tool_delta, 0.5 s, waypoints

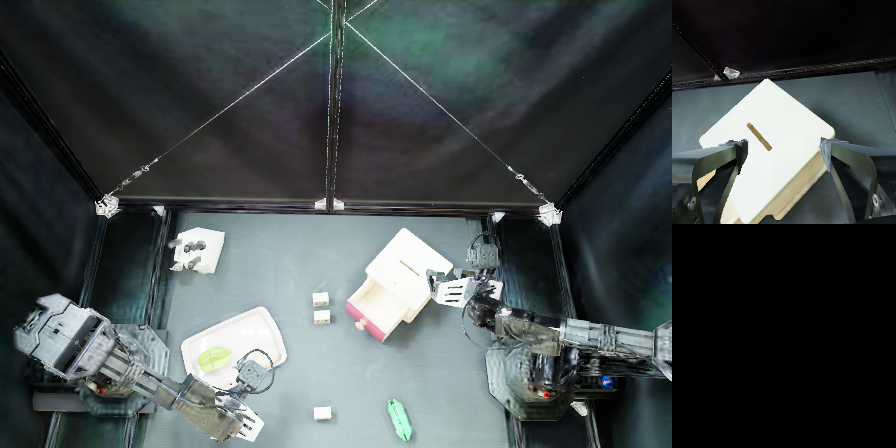R 269 1081 413, -30 64 71, 94 31 13, 63. L -203 1199 139, -11 96 25, -85 -22 48, 63. Camera 1255, 3 90 44, 100 -3 0

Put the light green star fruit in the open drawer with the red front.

R506530499493504506500 L496508489504492509500
